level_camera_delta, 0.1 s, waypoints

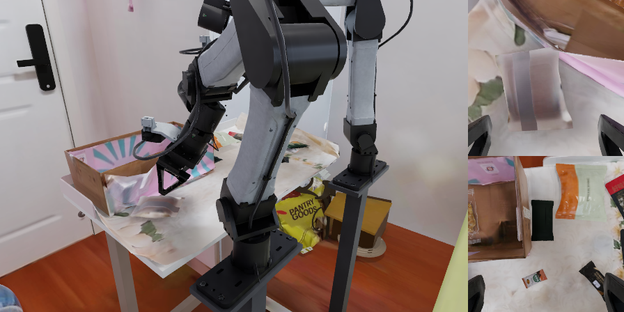R -31 186 844, -30 91 27, 71 2 71, 97. L -135 322 616, -49 87 8, 18 1 98, 87. Camera 401, 0 40 92, 100 1 0

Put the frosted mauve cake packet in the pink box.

R590460530500496500501 L496518494500490503499
